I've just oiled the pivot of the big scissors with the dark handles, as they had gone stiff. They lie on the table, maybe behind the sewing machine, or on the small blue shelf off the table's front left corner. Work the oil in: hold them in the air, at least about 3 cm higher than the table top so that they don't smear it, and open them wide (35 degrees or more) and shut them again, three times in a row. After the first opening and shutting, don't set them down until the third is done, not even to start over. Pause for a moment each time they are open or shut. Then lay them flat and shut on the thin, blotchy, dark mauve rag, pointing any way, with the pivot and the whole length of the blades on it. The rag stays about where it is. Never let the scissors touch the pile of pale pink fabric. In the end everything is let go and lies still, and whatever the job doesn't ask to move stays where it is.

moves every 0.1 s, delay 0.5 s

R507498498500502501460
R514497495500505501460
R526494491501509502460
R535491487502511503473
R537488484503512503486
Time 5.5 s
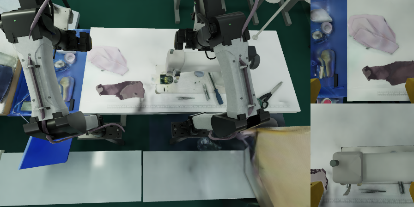C572 R540630355499586551600501500094 L429631351498587549600501501094

R536489482503511503500
R535491482503511502500
R536491481503512502500
R523493486503507501500
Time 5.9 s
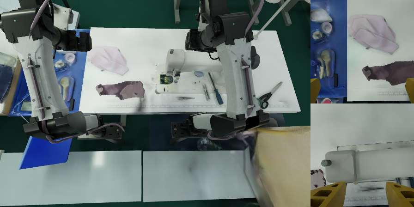C572 R546630354502587549600502493037 L429631351498587549600501501094

R523495486502507501500
R528498485502508501500
R536498482501511501500
R523497487502506500500
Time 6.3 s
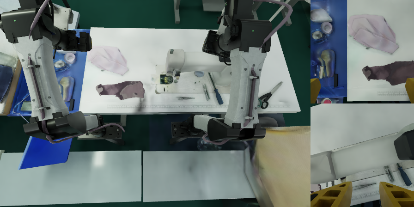C572 R560628349508586550597505475029 L429631351498587549600501501094

R521499488501505501500
R525501485501507501500
R533504482500509501500
R521502488500505501500
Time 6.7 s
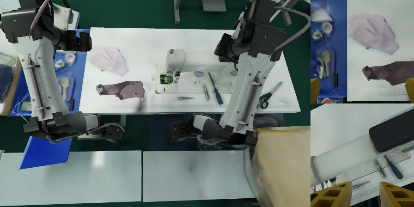C572 R571628344514586548592507461029 L429631351498587549600501501094

R520505488500504501500
R524509487499506503500
R531513484498508504500
R521508491500504503500
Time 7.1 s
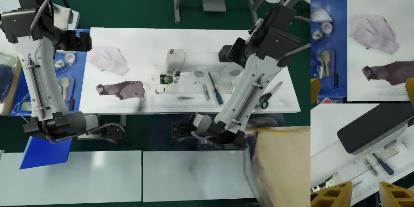C572 R582629339519587545586508449029 L429631351498587549600501501094

R522511493500504504500
R526513492500506504500
R533518490499508505500
R523513495499505504500
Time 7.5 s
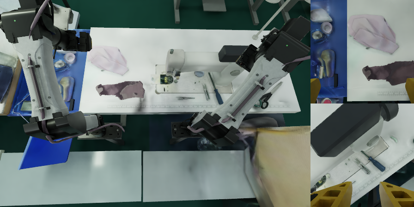C572 R591631333522588541579509439028 L429631351498587548600501501094

R524513496500504504500
R527515496500506504500
R534520493499508505500
R524516496499505504500
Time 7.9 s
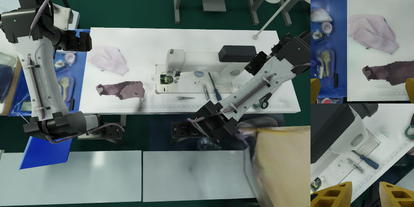C572 R600636328521591536571511431028 L429631351498587548600501501094

R524517497499505504500
R527519497499507504500
R533525495499509506500
R524519496499507505500
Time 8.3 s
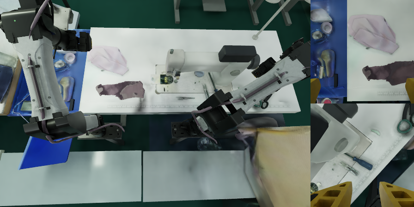C572 R609642325518593532563514424028 L429631351498587548600501501094

R522520497499507505500
R524522498498509504500
R530529497497511506500
R522523497497509505500
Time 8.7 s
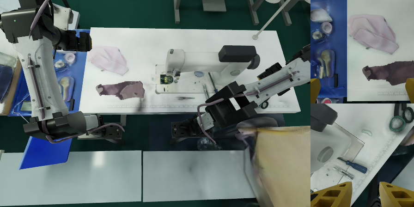C572 R618649323515595528556515419028 L429631351498587548600501501094

R522524498496510504500
R524524501496511503500
R528532501494513504500
R522524500495510503500
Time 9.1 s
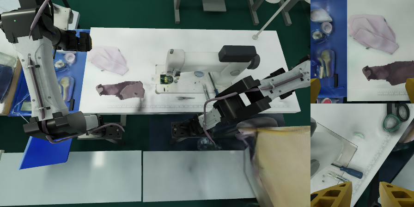C572 R625657322510596524549516414028 L429631351498587548600501501094

R521522502495511501500
R523523505494511500500
R525531507493512501500
R520523507494510501500
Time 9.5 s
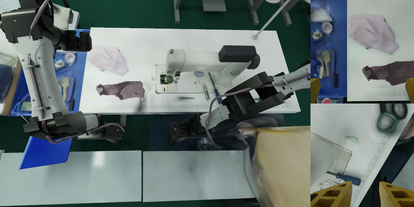C572 R631666322504598520540516410028 L429631351498587548600501501094

R518518510494509498500
R519513513495508496500
R518514513495507496500
R516514511496507497500
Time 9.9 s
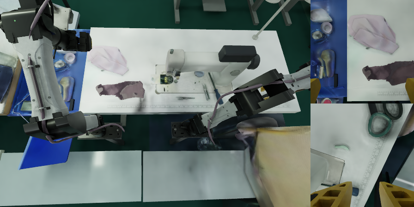C572 R636677322500599513530512405028 L429631351498587548600501501094

R516510510496506497500
R515506509497505496500
R514504509498504495500
R513503509498504495500
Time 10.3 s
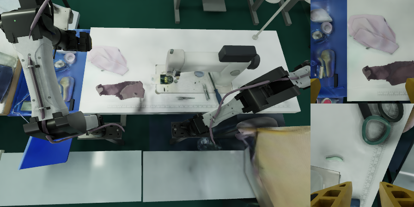C572 R639686324496600506523507403028 L429631351498587548600501501094

R512504509498503496500
R511505509498503497500
R513504509498503496500
R513500509499502495500
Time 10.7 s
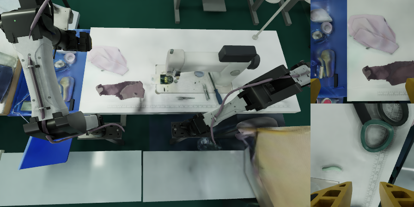C572 R640692326495600502518503402028 L429631351498587548600501501094

R513498508499502495500
R512496507500501495500
R512496507500501495500
R511496507500500495500
